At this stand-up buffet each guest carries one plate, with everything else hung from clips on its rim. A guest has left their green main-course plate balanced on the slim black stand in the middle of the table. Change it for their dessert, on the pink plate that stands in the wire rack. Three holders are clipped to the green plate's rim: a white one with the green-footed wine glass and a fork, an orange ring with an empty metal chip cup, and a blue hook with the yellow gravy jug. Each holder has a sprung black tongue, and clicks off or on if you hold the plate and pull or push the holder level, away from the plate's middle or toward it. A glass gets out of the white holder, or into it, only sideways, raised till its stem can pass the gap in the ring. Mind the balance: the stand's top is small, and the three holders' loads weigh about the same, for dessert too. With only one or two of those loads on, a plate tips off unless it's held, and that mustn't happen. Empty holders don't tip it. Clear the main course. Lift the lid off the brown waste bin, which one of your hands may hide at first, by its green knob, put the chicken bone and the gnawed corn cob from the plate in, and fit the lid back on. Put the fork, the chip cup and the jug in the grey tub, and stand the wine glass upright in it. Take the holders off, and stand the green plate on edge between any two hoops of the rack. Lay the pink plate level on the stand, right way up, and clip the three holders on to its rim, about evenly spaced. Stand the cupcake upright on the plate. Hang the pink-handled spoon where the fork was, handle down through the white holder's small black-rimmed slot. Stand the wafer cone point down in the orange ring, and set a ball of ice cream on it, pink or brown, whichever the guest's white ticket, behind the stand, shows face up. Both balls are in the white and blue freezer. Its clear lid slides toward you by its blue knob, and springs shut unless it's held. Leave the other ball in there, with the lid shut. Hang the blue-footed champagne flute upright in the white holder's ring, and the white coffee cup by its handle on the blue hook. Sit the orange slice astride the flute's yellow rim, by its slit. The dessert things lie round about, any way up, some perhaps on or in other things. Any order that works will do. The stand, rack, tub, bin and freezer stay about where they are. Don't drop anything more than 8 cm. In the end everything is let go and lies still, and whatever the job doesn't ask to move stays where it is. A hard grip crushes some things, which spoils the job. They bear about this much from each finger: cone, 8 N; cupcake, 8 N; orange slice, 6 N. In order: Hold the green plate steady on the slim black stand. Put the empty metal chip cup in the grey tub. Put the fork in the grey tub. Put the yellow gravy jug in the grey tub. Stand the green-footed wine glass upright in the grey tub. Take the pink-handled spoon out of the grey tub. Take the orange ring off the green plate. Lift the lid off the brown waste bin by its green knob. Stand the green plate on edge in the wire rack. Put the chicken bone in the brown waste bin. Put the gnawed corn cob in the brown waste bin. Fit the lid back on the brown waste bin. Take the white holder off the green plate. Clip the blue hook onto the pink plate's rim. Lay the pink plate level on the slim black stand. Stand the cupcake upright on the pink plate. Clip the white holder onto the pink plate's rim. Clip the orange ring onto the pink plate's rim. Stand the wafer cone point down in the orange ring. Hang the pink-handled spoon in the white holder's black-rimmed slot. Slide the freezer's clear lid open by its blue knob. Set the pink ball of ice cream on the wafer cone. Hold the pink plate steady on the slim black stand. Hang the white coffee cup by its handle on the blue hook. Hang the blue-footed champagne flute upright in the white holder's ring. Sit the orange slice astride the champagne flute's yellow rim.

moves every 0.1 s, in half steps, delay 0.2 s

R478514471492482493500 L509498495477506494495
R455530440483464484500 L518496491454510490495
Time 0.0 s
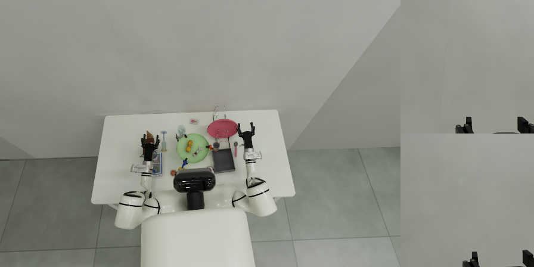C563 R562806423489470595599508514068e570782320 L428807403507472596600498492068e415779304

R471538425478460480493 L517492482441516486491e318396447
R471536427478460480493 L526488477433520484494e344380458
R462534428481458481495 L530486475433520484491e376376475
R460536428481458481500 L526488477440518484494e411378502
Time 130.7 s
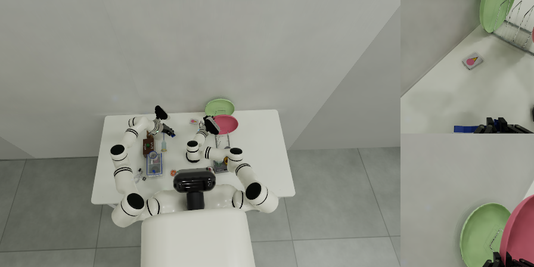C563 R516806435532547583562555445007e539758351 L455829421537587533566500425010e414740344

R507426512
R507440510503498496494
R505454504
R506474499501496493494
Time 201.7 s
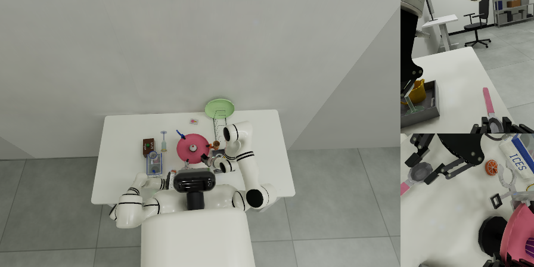C563 R501834377464584540442446561006e533713359 L497843335589544496483525405023e410780294

L496454475532550501490
L487448484538546503490
L471438502542542503490
L459430513545540503490
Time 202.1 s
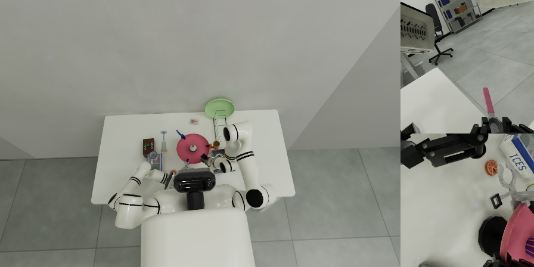C563 R501834377464584540442446561006e533713359 L497833329584548475452545425023e407776304

L448420530548534504490
L442416535548532506490
L439416539550530505490
L439416539549530503490
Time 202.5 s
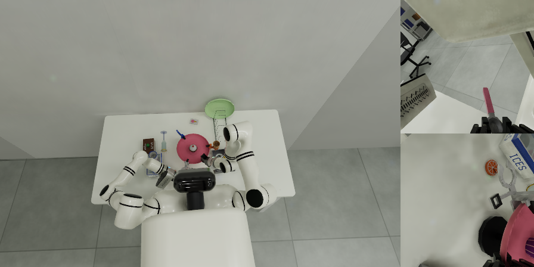C563 R501834377464584540442446561006e533713359 L488817334576559472435564458023e399767311

L439416539549530503490
L442414540550530505490e474446523
L441414538548530506490e477446521
L441414538548530504490
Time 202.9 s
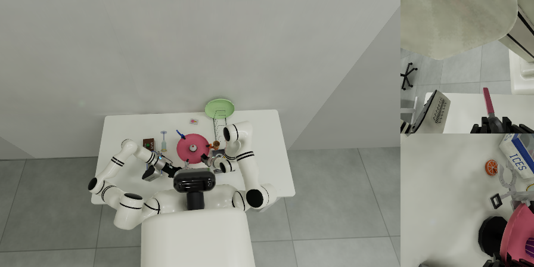C563 R501834377464584540442446561006e533713359 L476799342569570480429570499023e391755316

L442414540548530504490
L444414539549530503490
L445418538548530504490
L450424538548530504490
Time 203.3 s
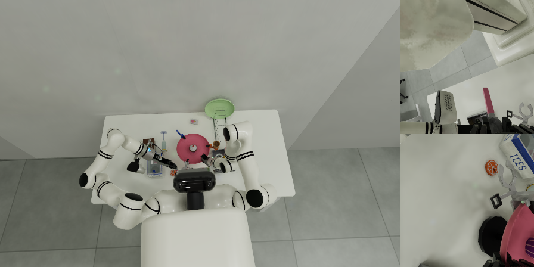C563 R501834377464584540442446561006e533713359 L464781349564576491432562540023e387744320

L469448535544536502490
L484472529538538503490
L507506521531540504490
L525528518529544503490
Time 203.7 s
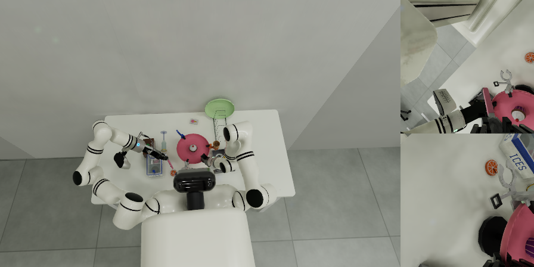C563 R501834377464584540442446561006e533713359 L457770356561579500447542574023e386738322

L542556512524550503490
L555574509521552505490
L563584507518552504490
L566584508520552503490
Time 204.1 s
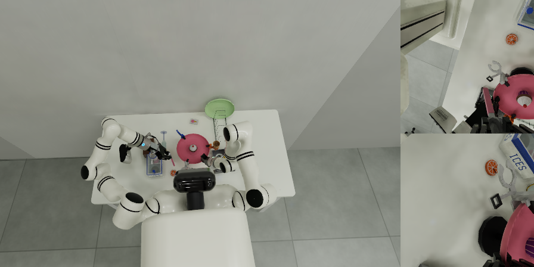C563 R501834377464584540442446561006e533713359 L464781359558582493477524594023e393742329

L565584507520552503490
L565584507519554506490
L565586507519552506490
L566586508521552505490
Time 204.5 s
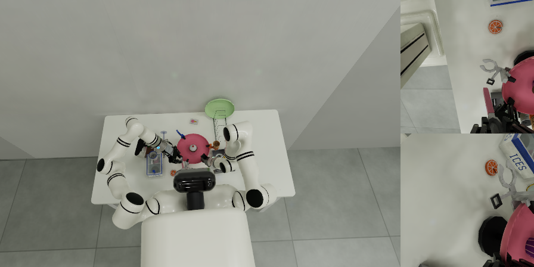C563 R501834377464584540442446561006e533713359 L476799361550585484516509598023e405748336

L539550504511530503490
L513512500501506502490
hold
hold
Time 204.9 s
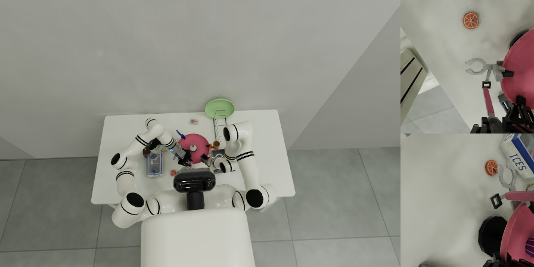C563 R501834377464584540442446561006e533713359 L485809362544588481538501593023e414751340

hold
L505508502504498498490
L511518503505494497490
L509514500504496498490
L502504499
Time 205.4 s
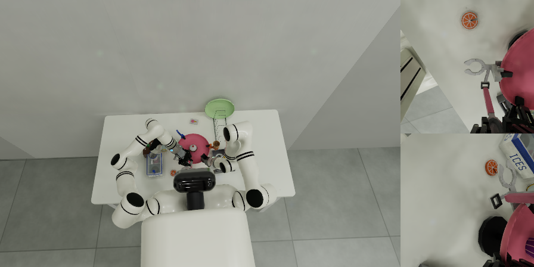C563 R501834377464584540442446561006e533713359 L485811362545588483536499593023e414752339

L500504500
L500510500
L500514500
L500514500
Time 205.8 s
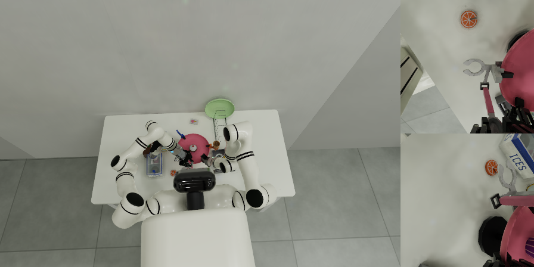C563 R501834377464584540442446561006e533713359 L486812362545588484536498593023e414753338

L501508502
hold
hold
hold
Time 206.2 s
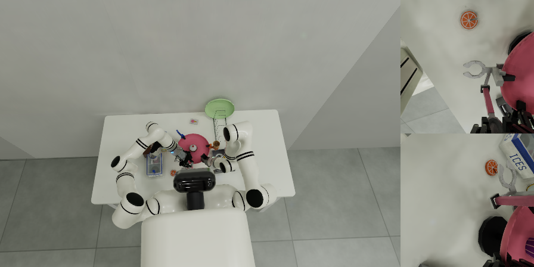C563 R501834377464584540442446561006e533713359 L486814362546588484536498593023e414754338

L500516500
L500532500
L499538498
L500536500
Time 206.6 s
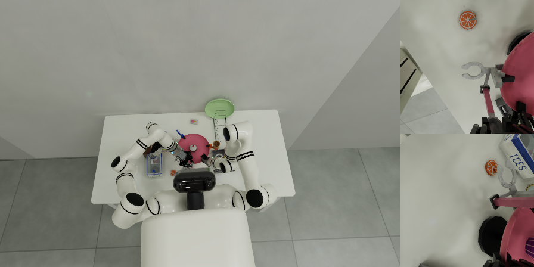C563 R501834377464584540442446561006e533713359 L486817362545588484536498593023e414755337

L500536500
L499534498
L499528498
L500520500
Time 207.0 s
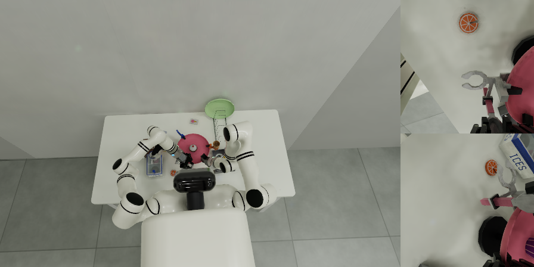C563 R501834377464584540442446561006e533713359 L486824362546588484536498593023e415758336

L500510500
hold
hold
hold
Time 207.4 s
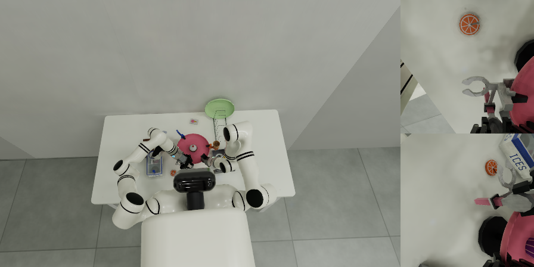C563 R501834377464584540442446561006e533713359 L486826362546588484536498593023e415759335

L500500500501500497514
L500500500501500497509
L500500500500500500507
hold
hold
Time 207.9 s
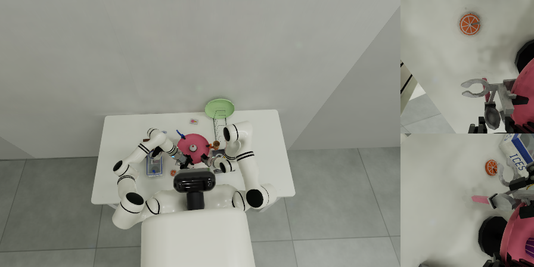C563 R501834377464584540442446561006e533713359 L485827362546587484536498593032e415760334

hold
hold
hold
L490482503
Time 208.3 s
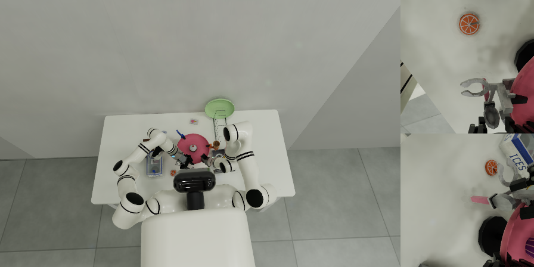C563 R501834377464584540442446561006e533713359 L486827362546587484536498593032e414759335

L480466506
R499500503 L479458511
R498498505 L476458510500502500500
R498500505 L477470512503508501500
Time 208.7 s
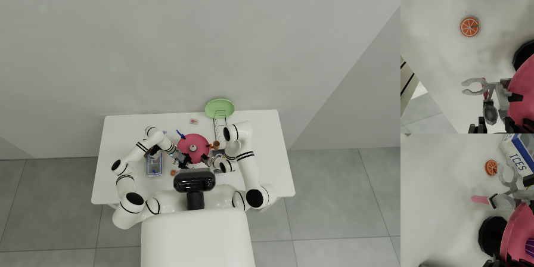C563 R501834377464584540442446561006e534713359 L482821363546587484536498593032e413757336

R498500508 L478482514505510504500
R498500505501500502514 L473488521508518507506
R499500503500500500512 L466492529511526508506
R499500503500500500509 L452494541514536513500
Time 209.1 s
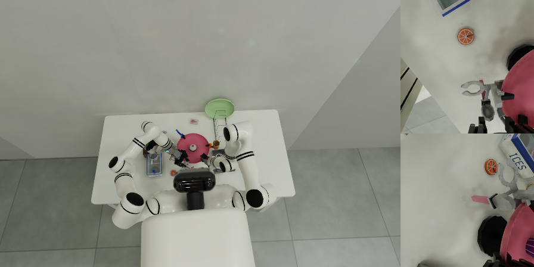C563 R500834378464584540442446561008e534713359 L477817366543589483545495589034e412751339

R497498504 L440494550517544516500
R506482494 L439492555518546517509
R513464486 L438494553518546517509
R514458484 L438492553518546517505
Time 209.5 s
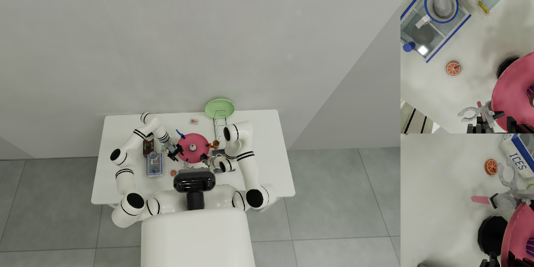C563 R501833377464584540442446562017e534711359 L466816376528594483571491570041e416743344

R511460487498500501500 L435492553518546517500
R502472492496502502505 L438492553520546517508
R495480496495504503505 L437494556520546517508
R485486492488504504500 L437494556520546517505
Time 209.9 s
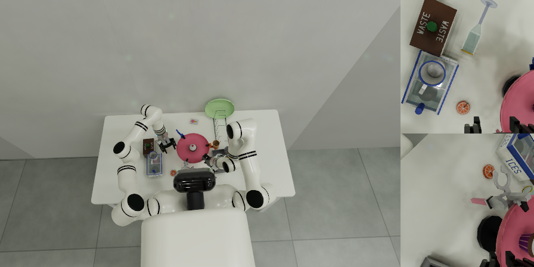C563 R503826374464585539443447563018e537705358 L453815387512599490592493538049e420736348

R479490491487506505500 L438494558520544517500
R448486491473514510500 L464496535512524510500e501500502
R422484485458520515500 L489496510
R406474493459522517500 L503502496
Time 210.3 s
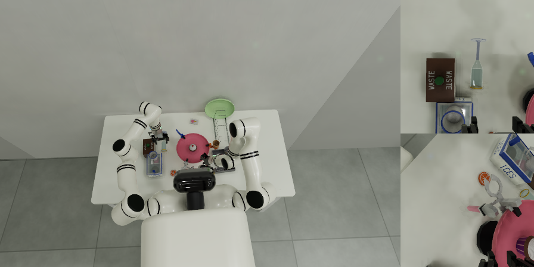C563 R498824370462588529450455573021e539700357 L441814397500600501599500510053e420733348

R406476489460522514500
R399476485463520515506
R400480483465520514506
R401490475466524518500
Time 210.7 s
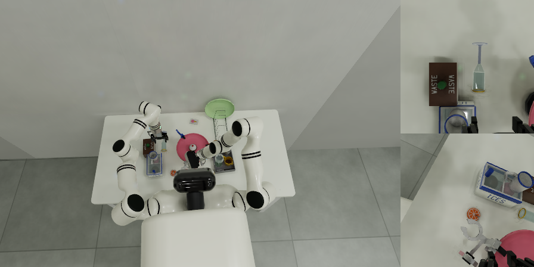C563 R477819369454588510468473591023e539699356 L441814397500600500599500510053e420734348

R398496470468526521500
R403508463468530526500
R402514461469532528500
R447516473481518515500
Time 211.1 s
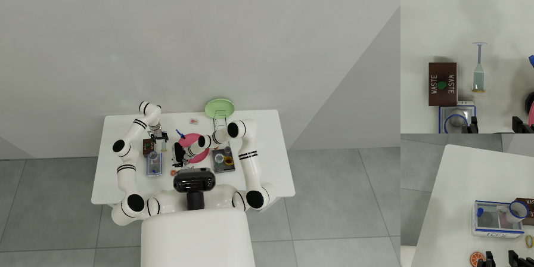C563 R455816365441581501490492599027e537706358 L441814397500600500599500510053e420734348

R487508489493504504500
hold
hold
hold
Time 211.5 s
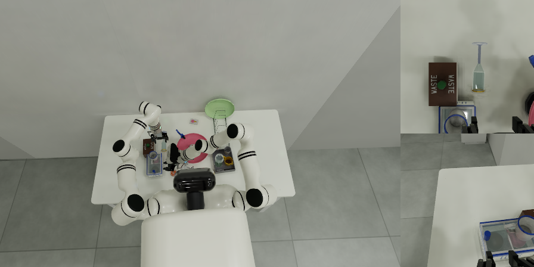C563 R449819361436577499499500600027e536715360 L441814397500600500599500510053e420734348

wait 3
R480522501
R462544500
R457558487
R458562484
R459562486
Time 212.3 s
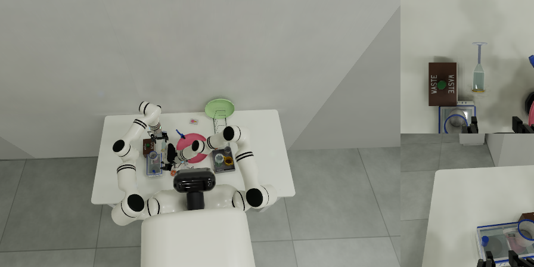C563 R442825363435576500499500600027e531721359 L441814397500600500599500510053e420734348

R458560484
R464554483
R471546484
R477540487
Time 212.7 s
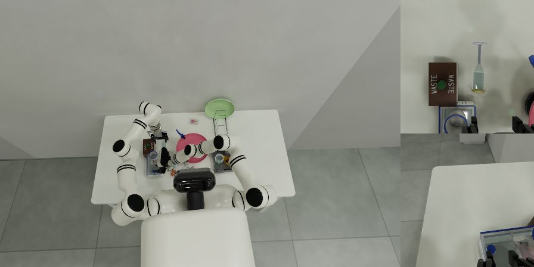C563 R433835363435576500499500600027e523732355 L441814397500600500599500510053e420734348

R478534489
R486524487
R493516486
R501510484 L482522483
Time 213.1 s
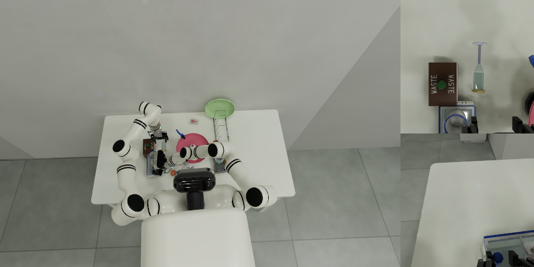C563 R429841362435576499499500600027e518739351 L441814397500600500599500510053e419735347

R502504478 L463546465
R504502461 L447558456
R504500452 L450556456
R505500445 L450556456
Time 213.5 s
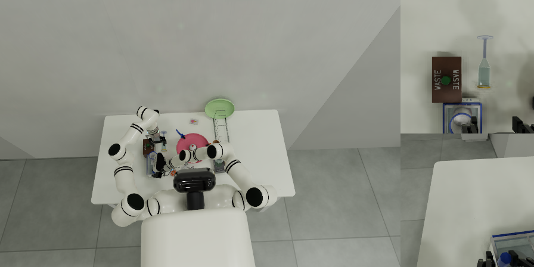C563 R429842357436576499499500600027e518739350 L436821391500600500600499510053e412740343

R506500447 L452556456
R505500445 L471534475
R505500445 L489510492
R505500454 L500498504
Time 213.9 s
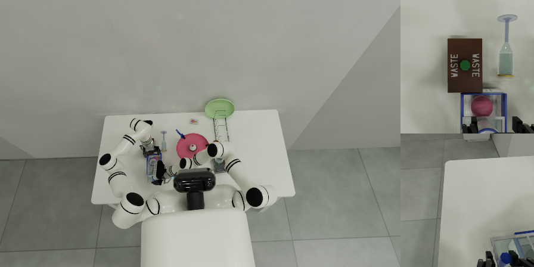C563 R430842346436576499499500600027e518738351 L428832382500600500599500510053e404746337

R504500461
R502500478
R501500488
R499500494
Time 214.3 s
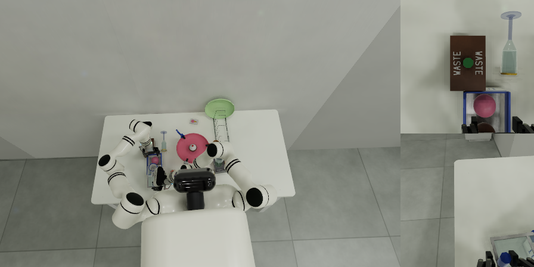C563 R431842340436576499499500600027e517738351 L428831383500600500599500510053e403746336

R499500494
R499502494
R499502494
R500500496
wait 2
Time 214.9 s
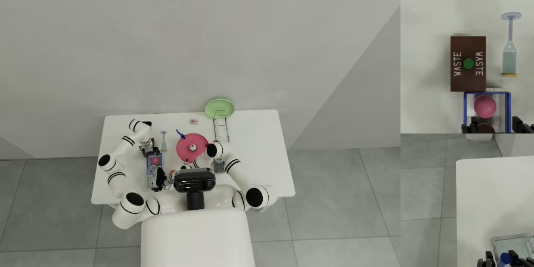C563 R431842339436577499499500600027e517738350 L428831383500600500599500510053e403747336

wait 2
L500526500
L501550497
L501560493
L502556495
L503550496
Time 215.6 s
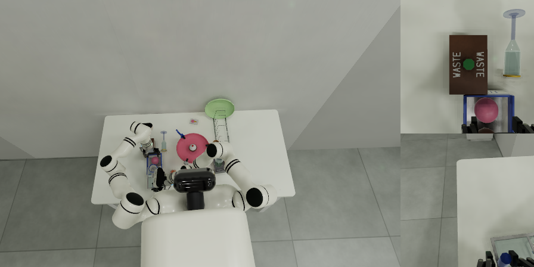C563 R431842339436577499499500600027e517737350 L428839383500600501600500510053e405749336

L503548496
L501538497
L500530496
L500516496
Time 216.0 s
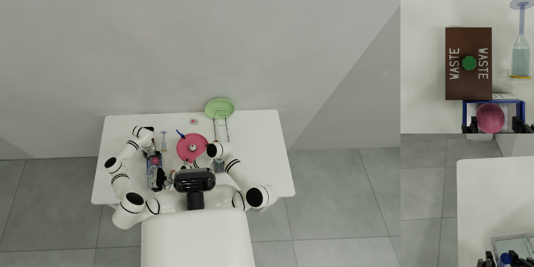C563 R431842339436577499499500600027e517737350 L428848383500600501599500510053e407753335

L500506496
hold
hold
L499504498
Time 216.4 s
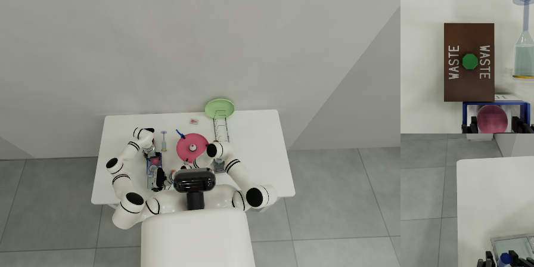C563 R431842339436577499499500600027e517737350 L428850383500600500599500510053e408754335

L499504498
L501504497
L499506498
L500506500
L500504500
L500504500
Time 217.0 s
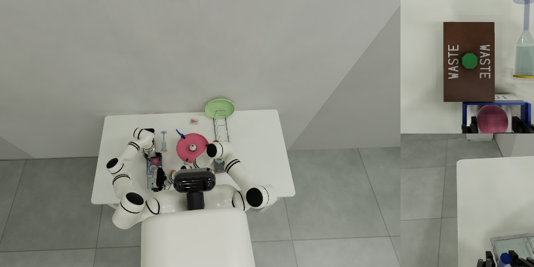C563 R431842339436577499499500600027e517737350 L428851383500600500599500510053e408755335

L500504500
hold
hold
hold
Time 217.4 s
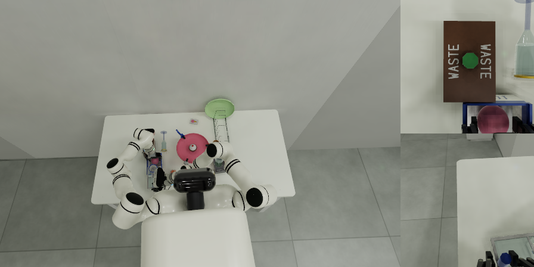C563 R431842339436577499499500600027e517737350 L428851383500600500599500510053e409755335

hold
L500500500498500501460
L500500500498498501460
L499500498500500500460
L499500498500500500460
L499500498500500500460
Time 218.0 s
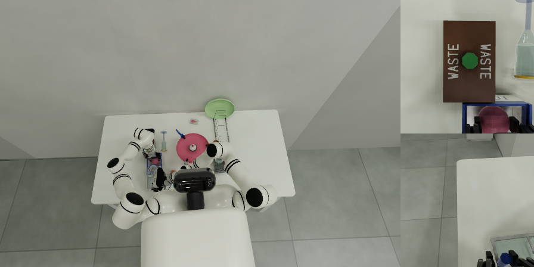C563 R431842339436577499499500600027e517737350 L428851383500600500599500510044e409755335

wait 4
L500480500
L500460500
L501448506
L502446508
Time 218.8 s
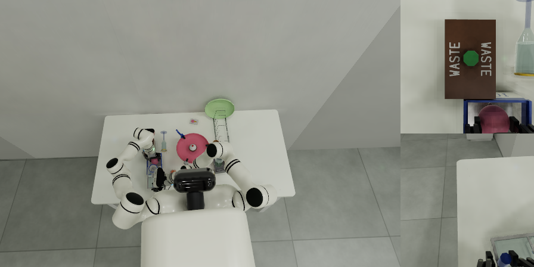C563 R431842339436577499499500600027e517737350 L427848382500600499599500511044e407753335

L504430507
L503414505
L503416510504504498490
L500426509507506496490
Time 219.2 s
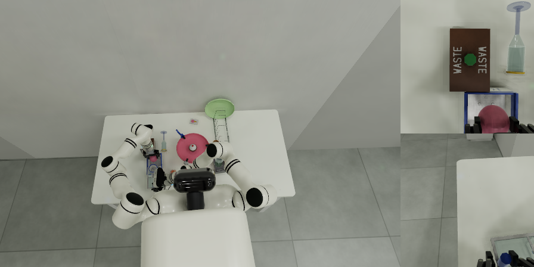C563 R431842339436577499499500600027e517737351 L428834382500600499599500511044e403748335

R500500509 L502454512516516492490
R499500519 L500478513522526491490
R497502538 L499490512529532487490
R497502549 L500488518535536484490
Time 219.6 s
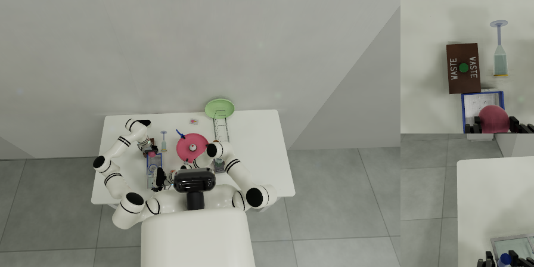C563 R431842340436576498498501600027e517737351 L428824384505600508600496498044e396744330

R497502554 L495490516535536484490
R497502554 L499488516536536483490e460528415
R497502549 L499490516535536481490e471530416
R497502545 L501490515534536482490
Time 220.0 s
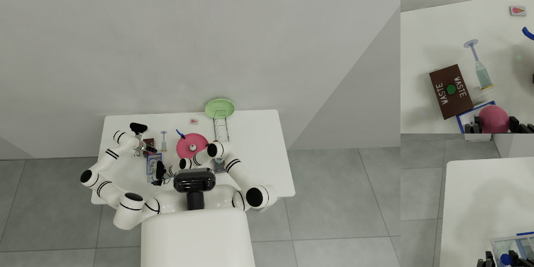C563 R429842351435576499499500600027e518738351 L428822387521593529593489466044e387748316

R500504530 L499492512519516490490
R500504521 L498494505506498494490
R501506515 L503494505
R500504518 L503494505
